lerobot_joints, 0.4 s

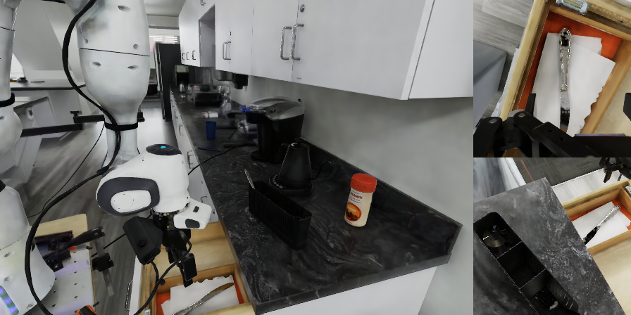R joints -17 20 1 -164 -6 187 -14, 325 -76 6, 4 0 -100, -8 100 0, 88. Camera 182 -564 520, 50 79 -36, 85 -53 2
{"j1.pos": -16.7, "j2.pos": 20.1, "j3.pos": 1.4, "j4.pos": -164.4, "j5.pos": -5.6, "j6.pos": 187.1, "j7.pos": -14.3, "grip.pos": 100}

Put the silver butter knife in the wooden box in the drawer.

{"done": true}
